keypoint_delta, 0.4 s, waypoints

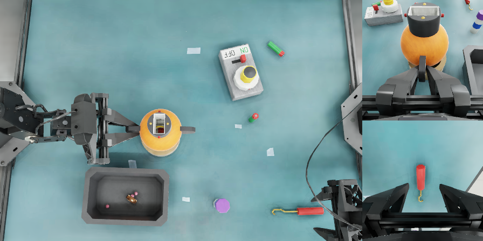R 329 738 -64, -26 97 -1, 4 0 -100, 56. L -96 707 124, 89 46 6, 6 1 -100, 10. Camera 781, 2 98 20, 100 -2 0

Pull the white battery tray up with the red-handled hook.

R500500500500500504500500495 L500505499500500508502500488
